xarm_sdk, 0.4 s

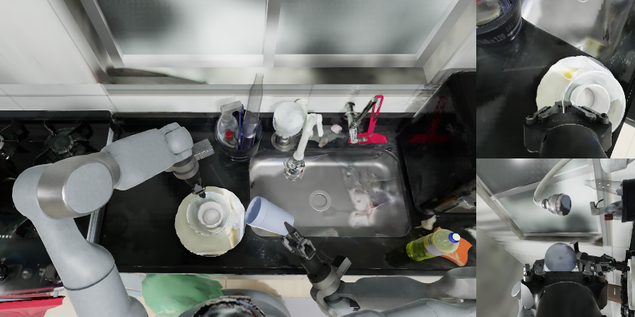R 289 -119 232, 62 60 50, 33 38 -87, 66. L 413 113 84, -14 -17 -98, -88 -42 20, 5. Camera 69 -18 1132, 42 2 -91, 1 -100 -1
right.set_servo_cartesian([289.4, -118.9, 231.9, -60.0, 2.1, -44.8])
right.set_gripper_position(549)
left.set_servo_cartesian([413.2, 112.7, 83.7, 168.4, -5.2, -63.2])
left.set_gripper_position(38)

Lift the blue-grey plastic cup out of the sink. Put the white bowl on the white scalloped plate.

right.set_servo_cartesian([289.3, -118.7, 232.1, -60.1, 2.1, -44.9])
right.set_gripper_position(205)
left.set_servo_cartesian([414.1, 114.8, 70.2, 168.2, -5.0, -63.3])
left.set_gripper_position(0)
